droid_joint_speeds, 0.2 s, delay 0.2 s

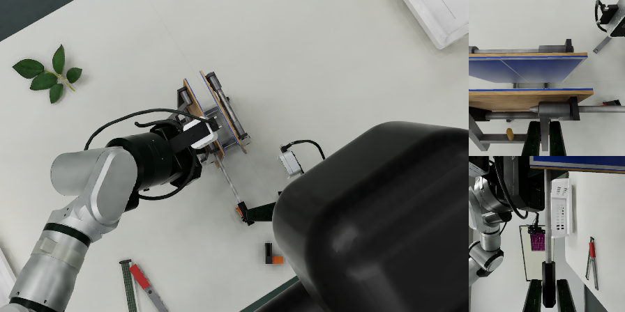R joints -20 -37 69 -84 -24 -41 -9, 183 23 156, 44 90 0, 0 0 -100, 13. L joints -60 46 -61 -82 -85 -48 -24, 342 42 140, -7 -61 -79, -99 12 -1, 8. Camera 156 80 1167, 13 -9 -99, -56 -83 0

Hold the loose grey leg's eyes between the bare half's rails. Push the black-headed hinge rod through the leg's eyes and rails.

[-0.09, 0.00, -0.01, 0.05, -0.02, 0.00, 0.07, 1.00, 0.00, 0.00, 0.00, 0.00, 0.00, 0.00, 0.00, 1.00]
